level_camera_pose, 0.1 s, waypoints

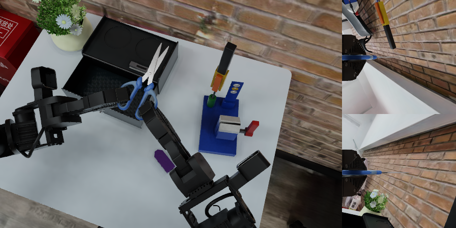R -43 509 216, -57 -13 81, 25 91 32, 9. L -93 512 248, 94 -31 12, -25 -91 -33, 9. Camera 771, 0 93 38, 100 0 0
R489627304443487581525591532009 L477628312594469512475409467009

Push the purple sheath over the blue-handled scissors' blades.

R487627304453482587525591532000 L478628310591466523475409468000
